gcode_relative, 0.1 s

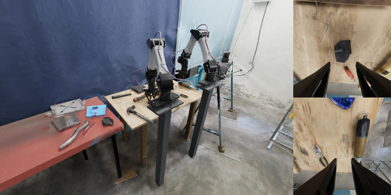R 329 -346 120, -1 0 -100, 5 -100 0, 33. L 292 100 52, -3 -1 -100, 21 -98 1, 58. Camera -487 746 646, 69 -52 -50, -60 -80 0

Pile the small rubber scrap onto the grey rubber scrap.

T1 G91 G1 X0.0 Y0.0 Z0.0 A0.0 B0.0 C0.0 S33.9
T2 G91 G1 X0.3 Y-0.4 Z0.0 A0.0 B0.0 C0.0 S58.9
